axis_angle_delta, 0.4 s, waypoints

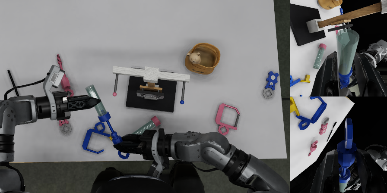R 166 59 117, 8 91 -40, -54 37 75, 22. L 262 116 160, 18 -93 -32, -27 -36 89, 21. Camera 109 0 1028, 18 0 -98, -1 -100 0

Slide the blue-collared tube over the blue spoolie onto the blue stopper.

right position: 0.0 0.0 0.0; rotation: -0.11 -0.59 -0.80 0.1; gripper: 0.0
left position: -1.3 -0.9 -0.3; rotation: -0.57 -0.80 -0.21 0.8; gripper: 0.0
